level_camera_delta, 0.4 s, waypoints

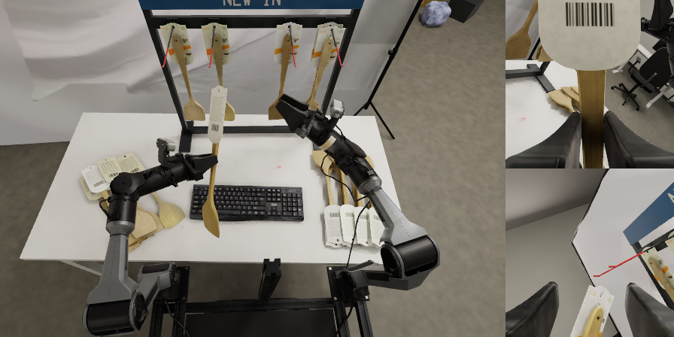R 77 492 480, -78 -43 45, 22 48 85, 49. L -111 622 400, 82 23 52, 55 -57 -62, 18. Camera 1016, 0 86 51, 100 0 0

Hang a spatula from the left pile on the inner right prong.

R482483471496473507501 L537445481515518484482
